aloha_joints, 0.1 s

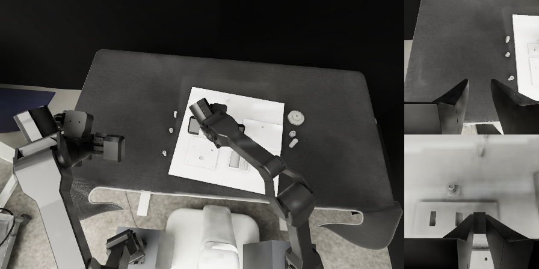R joints 40 125 98 -41 23 41, 431 22 53, 52 -7 -85, -11 -99 1, 10. L joints 31 67 78 -67 21 27, 266 337 262, 63 -4 -77, -5 -100 1, 25. Camera 19 55 854, 43 2 -90, 8 -100 2
[0.538, 1.167, 1.360, -1.168, 0.369, 0.474, 0.29, 0.694, 2.177, 1.715, -0.708, 0.396, 0.722, 0.11]

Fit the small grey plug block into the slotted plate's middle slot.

[0.538, 1.167, 1.360, -1.168, 0.369, 0.474, 0.29, 0.721, 2.260, 1.821, -0.734, 0.401, 0.750, 0.04]
